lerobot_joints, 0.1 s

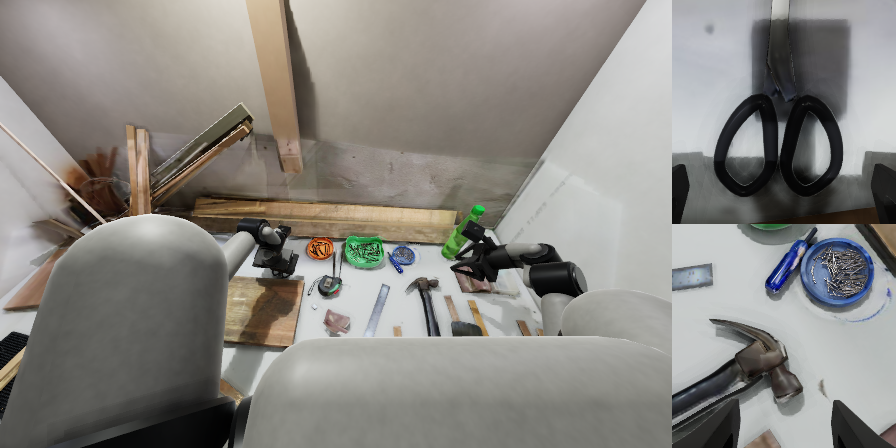R joints 30 22 31 -139 -26 30 -91, 421 -272 149, 37 52 -77, 82 -58 1, 41. L joints -10 35 -19 -94 43 70 9, 486 248 33, 20 -5 -98, -23 -97 0, 87. Torso joints 709. Base. Camera 65 62 673, 70 0 -72, 0 -100 0
{"right_j1.pos": 29.6, "right_j2.pos": 22.2, "right_j3.pos": 30.7, "right_j4.pos": -138.7, "right_j5.pos": -26.1, "right_j6.pos": 30.0, "right_j7.pos": -91.3, "right_grip.pos": 46, "left_j1.pos": -10.5, "left_j2.pos": 35.2, "left_j3.pos": -19.4, "left_j4.pos": -94.1, "left_j5.pos": 43.0, "left_j6.pos": 70.0, "left_j7.pos": 8.5, "left_grip.pos": 97, "t1.pos": 708.6, "forward.pos": 0.0, "left.pos": 0.0, "turn_left.pos": 0.0}

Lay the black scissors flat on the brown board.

{"right_j1.pos": 29.6, "right_j2.pos": 22.2, "right_j3.pos": 30.7, "right_j4.pos": -138.7, "right_j5.pos": -26.1, "right_j6.pos": 30.0, "right_j7.pos": -91.3, "right_grip.pos": 47, "left_j1.pos": -10.4, "left_j2.pos": 34.8, "left_j3.pos": -19.4, "left_j4.pos": -94.1, "left_j5.pos": 42.5, "left_j6.pos": 70.0, "left_j7.pos": 8.5, "left_grip.pos": 98, "t1.pos": 708.6, "forward.pos": 0.0, "left.pos": 0.1, "turn_left.pos": 0.0}
